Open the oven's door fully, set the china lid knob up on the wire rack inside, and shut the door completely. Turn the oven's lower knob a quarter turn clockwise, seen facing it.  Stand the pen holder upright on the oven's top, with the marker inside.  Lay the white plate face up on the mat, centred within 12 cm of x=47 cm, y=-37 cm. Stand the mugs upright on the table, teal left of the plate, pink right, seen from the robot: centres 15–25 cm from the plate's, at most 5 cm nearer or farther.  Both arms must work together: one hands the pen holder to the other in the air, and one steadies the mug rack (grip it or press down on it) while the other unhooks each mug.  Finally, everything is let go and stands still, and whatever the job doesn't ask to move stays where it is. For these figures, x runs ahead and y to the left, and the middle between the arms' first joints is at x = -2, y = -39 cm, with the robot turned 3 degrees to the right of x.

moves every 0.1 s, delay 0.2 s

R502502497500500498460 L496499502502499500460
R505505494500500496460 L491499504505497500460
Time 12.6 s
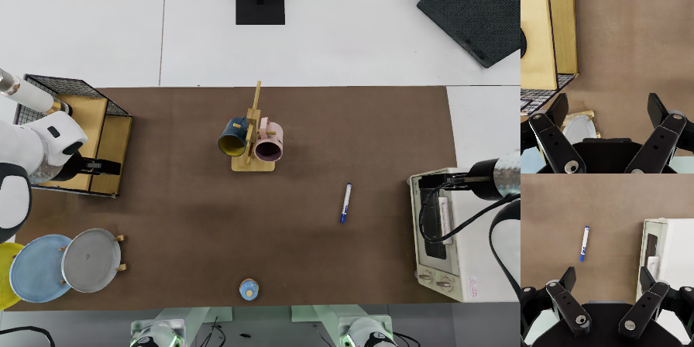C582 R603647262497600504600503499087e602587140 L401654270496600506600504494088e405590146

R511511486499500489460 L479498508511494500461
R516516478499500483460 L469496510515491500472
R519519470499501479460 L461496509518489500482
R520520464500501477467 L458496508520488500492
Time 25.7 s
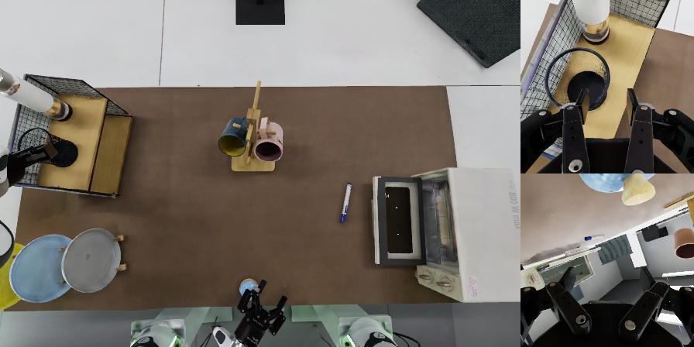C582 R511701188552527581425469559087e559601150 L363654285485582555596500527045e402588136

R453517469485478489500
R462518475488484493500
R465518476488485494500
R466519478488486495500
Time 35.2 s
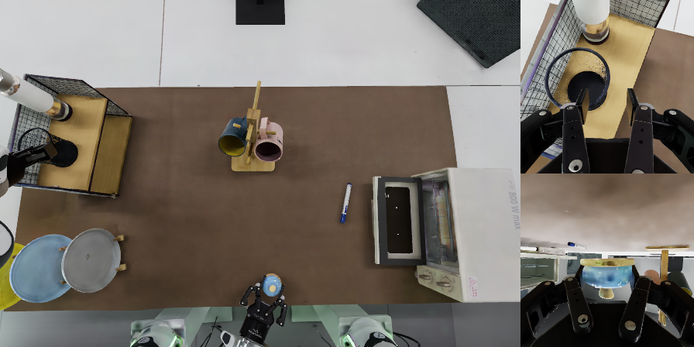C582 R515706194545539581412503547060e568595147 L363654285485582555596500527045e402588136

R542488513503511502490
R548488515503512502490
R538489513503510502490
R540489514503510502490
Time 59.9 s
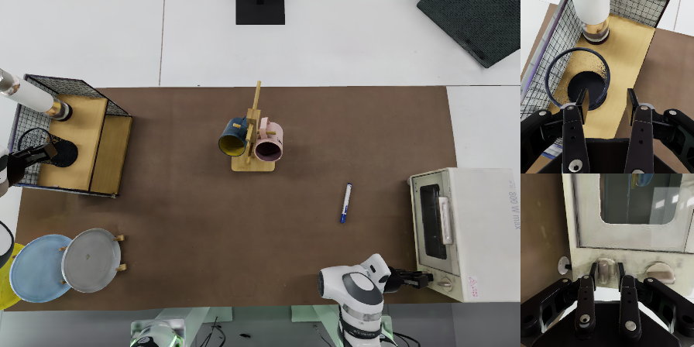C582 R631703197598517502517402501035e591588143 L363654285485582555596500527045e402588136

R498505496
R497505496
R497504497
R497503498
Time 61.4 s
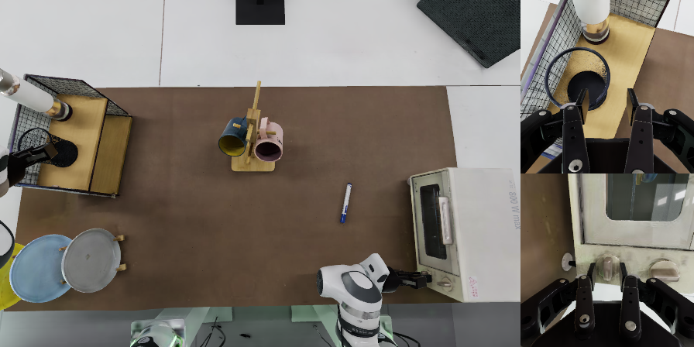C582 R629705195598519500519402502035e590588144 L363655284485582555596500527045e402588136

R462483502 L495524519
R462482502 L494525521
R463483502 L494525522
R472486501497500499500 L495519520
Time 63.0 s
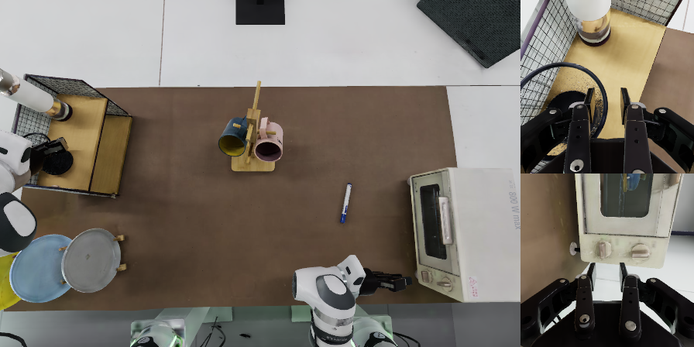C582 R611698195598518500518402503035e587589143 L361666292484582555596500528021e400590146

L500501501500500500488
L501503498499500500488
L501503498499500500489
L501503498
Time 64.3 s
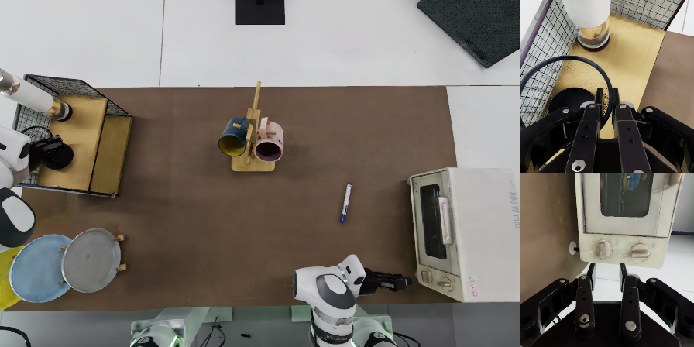C582 R611698195598518500518402503035e587589144 L361665293485582555596500527011e400590147

L501469497
L501470496
L501473495
L501475495
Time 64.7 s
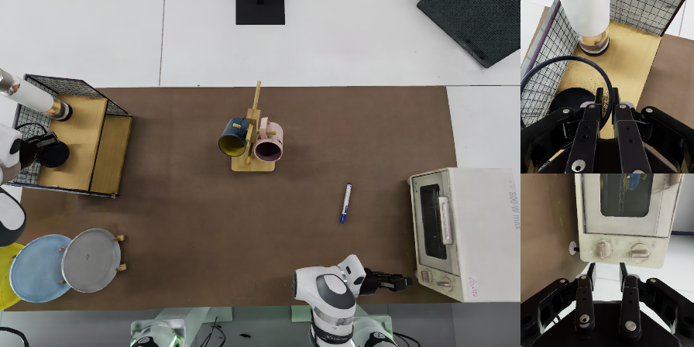C582 R611698195598518500518402503035e587589144 L360660294485582554596500527011e400590146

L501478495
L501478495
L500478495
L500479495
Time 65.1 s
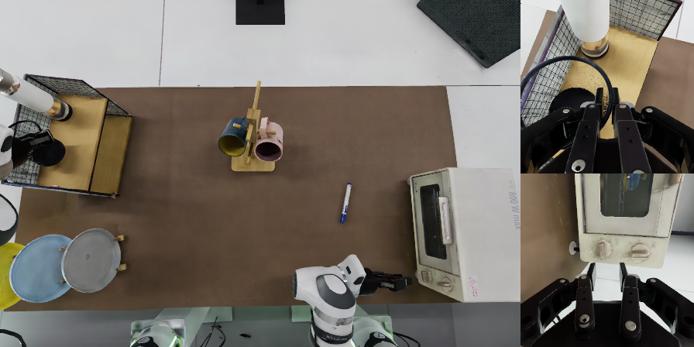C582 R611698195598518500518402503035e587589144 L361657294485582555596500527011e400590146

L500481495
L500484494
L500485494
L500486494
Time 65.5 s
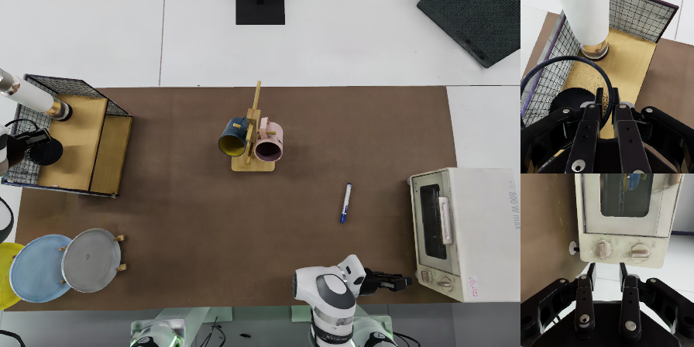C582 R611698195598518500518402503035e587589144 L361655294485582555596500527011e400590145

L500486494
L500488495
L500492496
L500496497
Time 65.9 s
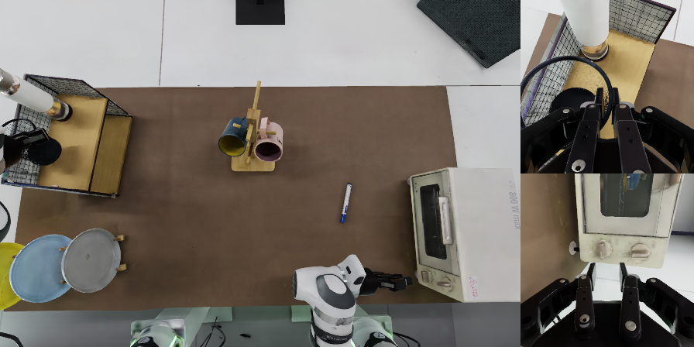C582 R611698195598518500518402503035e587589144 L361652294485582555596500527011e400589144

L499500499
L499503500
L500503500
L500503501
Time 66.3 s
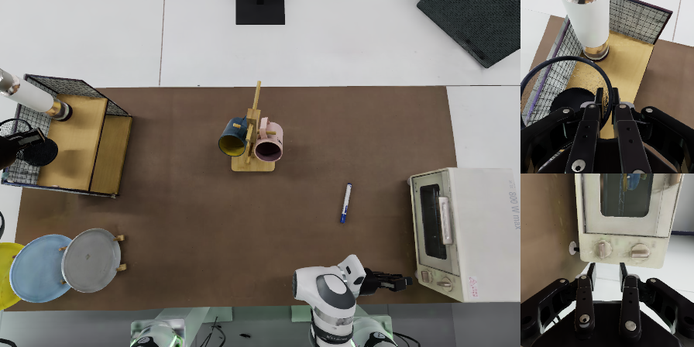C582 R611698195598518500518402503035e587589144 L361651293485582555596500526011e401589143

L500503501
L500503501
L500503501
L500502501
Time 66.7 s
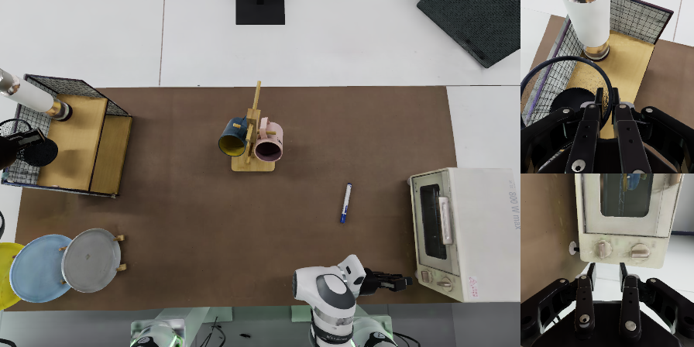C582 R611698195598518500518402503035e587589144 L361651293484582555596500527011e401589143

hold
hold
hold
hold
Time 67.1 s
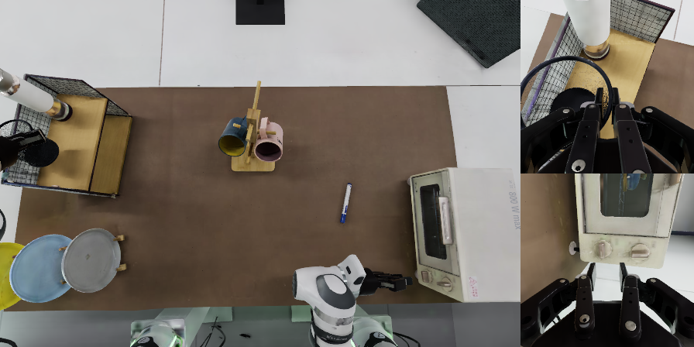C582 R611698195598518500518402503035e587589143 L361652293484583554596500527011e401589143

R496498502500498502510 L507497498501502500490
R493495503499496504510 L514495496501503500490
R486490506497493506508 L526490490501506500490
R481484507496490508500 L537486484501509500490
R479481506495489509500 L542483478501511500490
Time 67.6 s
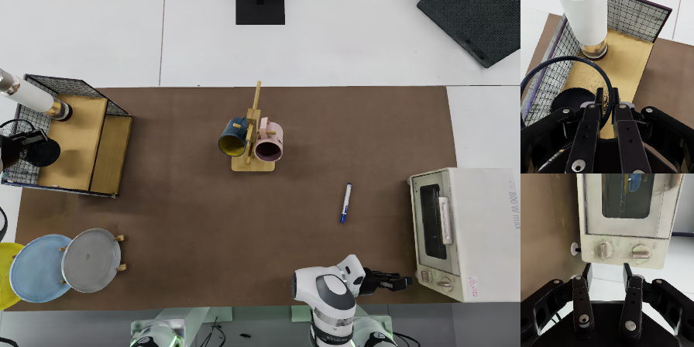C582 R610698197598521502521402504045e588588141 L363651293485582555597500526011e401589142

R478479505495488510500 L546482474500512499490
R479480502495488511500 L547482471500513499490
R480481500494488511500 L548483470499513499490
R487486496495491509500 L538488475499510499490
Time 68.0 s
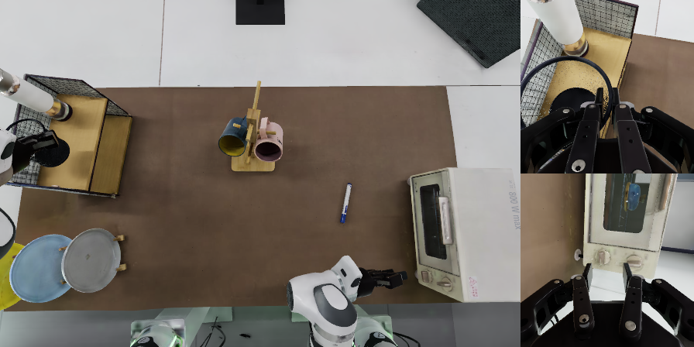C582 R602693201595530512528405512045e591587130 L375646290489582557599501517011e403588137

R487486496495491509500 L538489475499511498490
R486487498495490509500 L540490474499512498490
R484487500494489510500 L544489473499514498490
R489490498495492508500 L536491476500511499490
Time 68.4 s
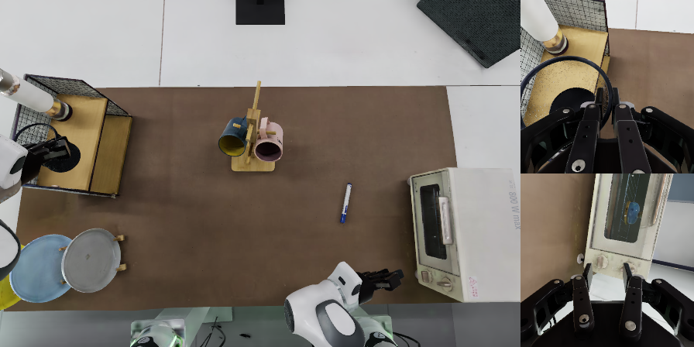C582 R596687203590538521535408519045e595587118 L386643285495582557600501508011e405587130

R488490498494492509500 L537491474500512499490
R486490499494491510500 L539493472499513499490
R483489500493490511500 L545493469499515499490
R488491498495492509500 L535494474499512498490
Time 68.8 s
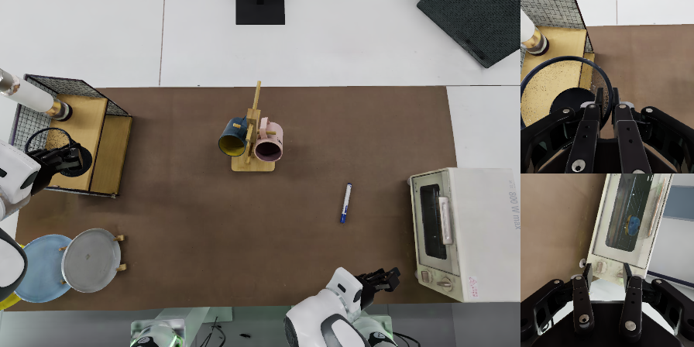C582 R591683205584547528540412527045e600588109 L396640280500582557600501497011e406587124

R486490498495492509500 L536494473500514498490
R484490500494491509500 L537496471500515499490
R481489501493489511500 L542496467500517499490
R486492500494492508500 L534497472500514499490
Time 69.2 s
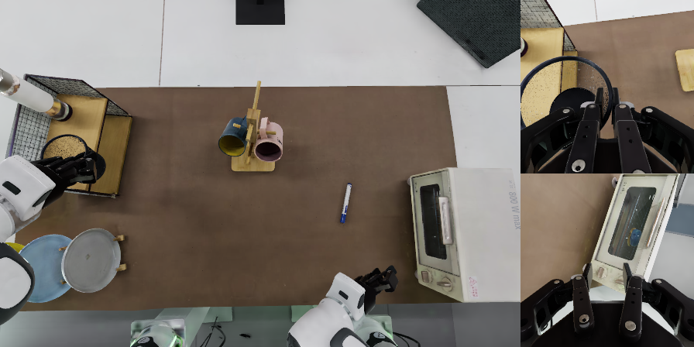C582 R586679207577555534544417535045e605590103 L407638274507582557599501486011e406587118

R484490501494492509500 L534497470500515498490
R481489502493491509500 L536498469500516498490
R478488503492490511500 L540499466499519498490
R483491501494492508500 L531499471500515499490
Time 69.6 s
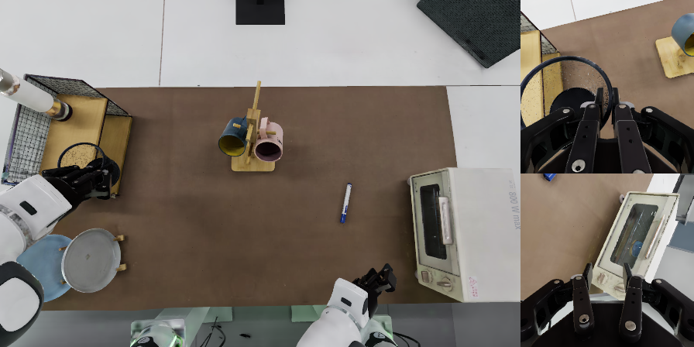C582 R581675208568562539547423543045e610592099 L417638268515582555596501473011e405587113

R482490502494492509500 L532498470500515498490
R480490502493491509500 L534499469500517498490
R477488504493490511500 L540499465500519498490
R482491502494492508500 L531499472500515498490
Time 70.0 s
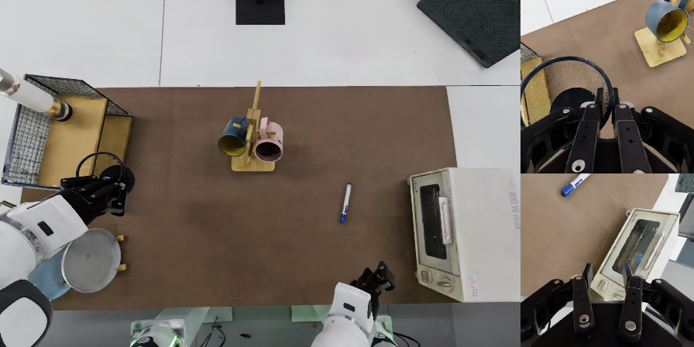C582 R575671210559569542548429551045e614594097 L427638261522583552591501460011e404588108

R481490502494492508500 L532498471500515498490
R479490503493491509500 L534498469500517498490
R476488504492489510500 L539498466500519498490
R481491503493492508500 L531498472500515498490
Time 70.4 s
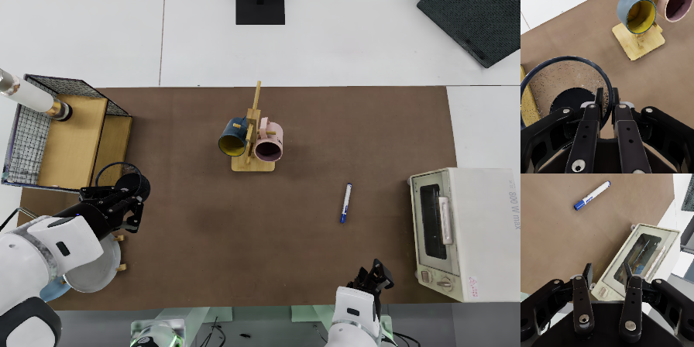C582 R570667212549576544549435559045e618595097 L436638255529583548585501447011e402589105

R481490503494491508500 L532498471500515498490
R478490503493490509500 L534498470500516498490
R475488504493489510500 L540498467500519497490
R481491503494492508500 L531498473500515497490
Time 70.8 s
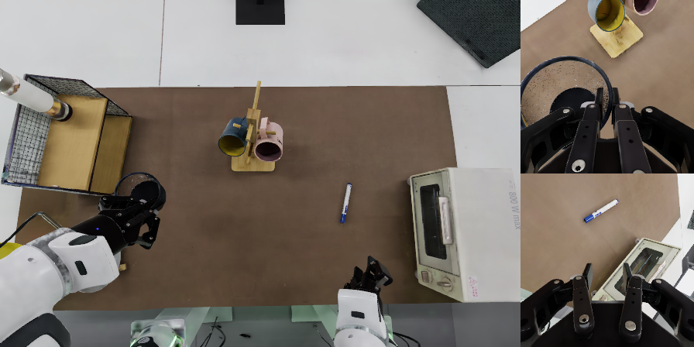C582 R564663214538581544547442566045e620595097 L446638248535583543577501436011e400590102

R480490503494492508500 L532498472500515497490
R478490504493490509500 L534498471500516498490
R474488505492489510500 L540498468500518498490
R480491503493491508500 L532498473500514498490
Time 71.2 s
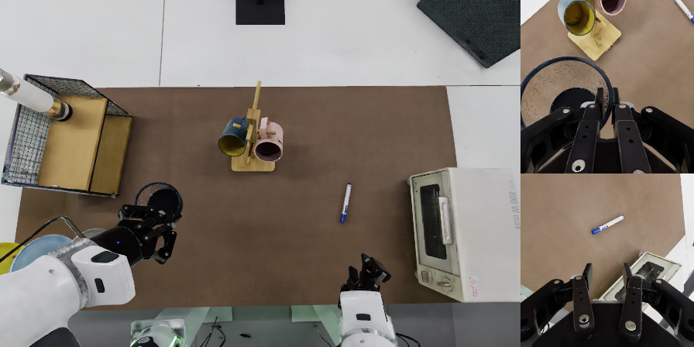C582 R559659216526586544545449573045e623595099 L456638241541583538567501426011e398590101

R479490504493491508500 L533498473500514498490
R476490505493490508500 L536498472500515498490
R473488506493489510500 L542498468500517497490
R477492506494491507500 L534497474501514498490
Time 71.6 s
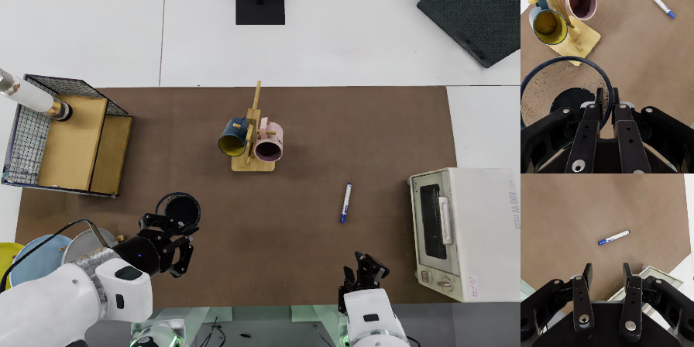C582 R553654217514590542542456580045e625595101 L466639235545583532557501418011e397590101

R476492506493491507500 L535497474501514498490
R474491507493490508500 L537498473500515498490
R471489508492489509500 L542498470500516498490
R476492508493491507500 L535498476500513498490
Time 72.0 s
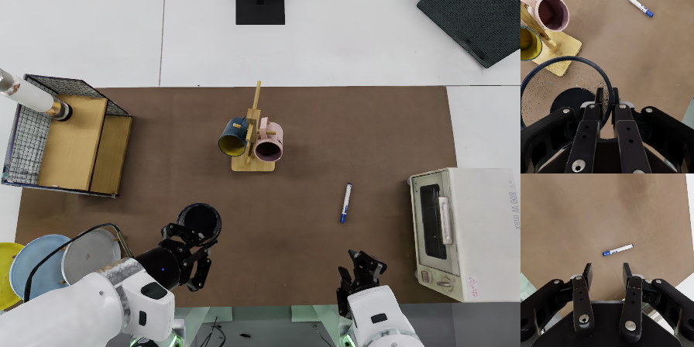C582 R548650219502592539537463585045e627595104 L476639229549583527547501412011e395590102

R475491508493491507500 L536498477500513498490
R473490509493490508500 L539498477499515498490
R470488509492489509500 L544498475499516498490
R475491508493491507500 L537497480499514498490
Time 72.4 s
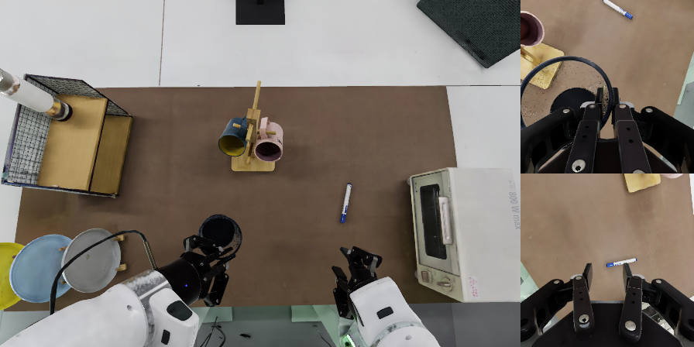C582 R542646221491594534531470590045e628594108 L486639221552583521536501407011e395590102

R473489509493490508500 L539496481499514498490
R470488510493489509500 L542495479499514498490
R469486510493488509500 L543494479499514498490
R464482512492486511500 L539494481499511498490
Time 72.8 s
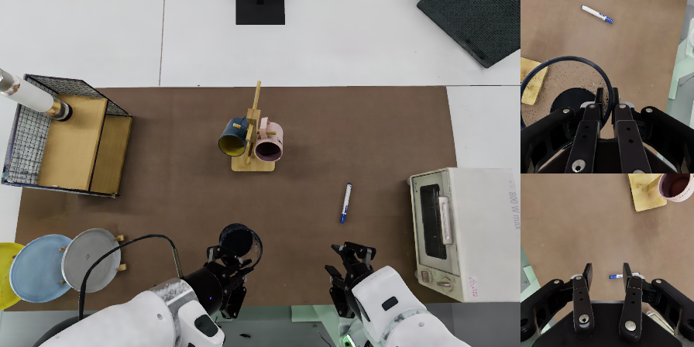C582 R537642222479594527523478595045e628592113 L495640215554583515525501403011e395590105

R460479514491484513500 L534493484499508498490
R456476515490482514500 L525493489499506498490
R455475517490481514500 L520493492499504498490
R455475516490480514500 L515493495499503498490
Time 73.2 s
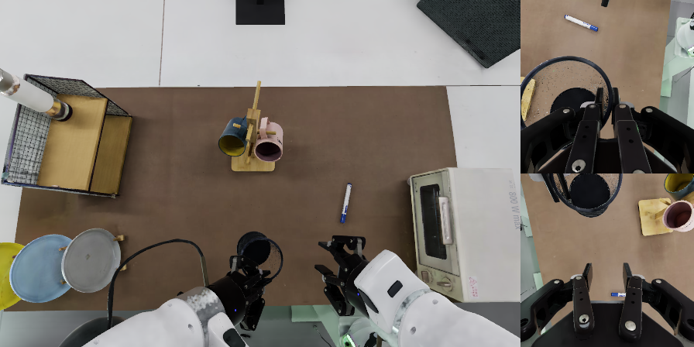C582 R528635225463591517511487598045e627591120 L504640210555583511518501402011e397589107

R455475515490480514500 L512493497499502498490
R457483513491483511500 L510494498498502498490
R459491511493486508500 L509494498498502498490
R463506506495490504500 L509494498498502498490
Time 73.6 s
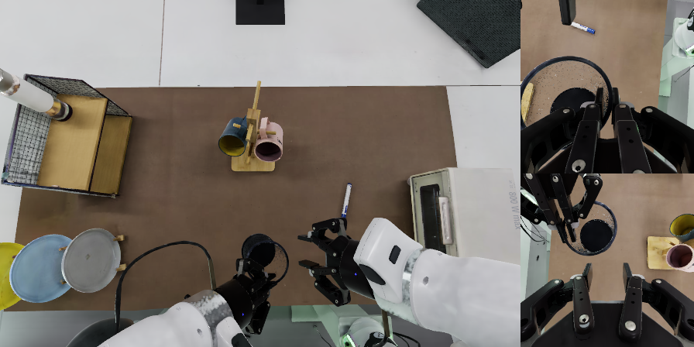C582 R517628229446584500494495600045e622589130 L506640210555583511517502401011e397589108

R467517502496494501500 L509494498498502498490
R475518500497496500500 L507495498
R479518500 L505497499
R481516501 L502499500
